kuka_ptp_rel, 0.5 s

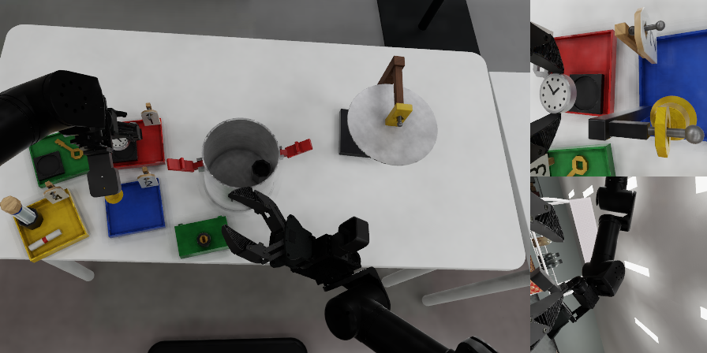R joints -12 -31 61 -78 -70 -42 56, 381 21 252, 29 82 50, 94 -15 -30, 61. L joints -85 29 -124 -58 -34 -30 -32, 596 258 73, 29 3 -96, -13 99 -1, 45. Camera 168 21 962, 36 -9 -93, -2 -100 8

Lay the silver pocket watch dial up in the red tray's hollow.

R: GRIP(62.2)
L: PTP_REL {A1 3.14, A2 -1.77, A3 0.74, A4 3.85, A5 -1.27, A6 0.25, A7 1.55}
L: GRIP(0.0)
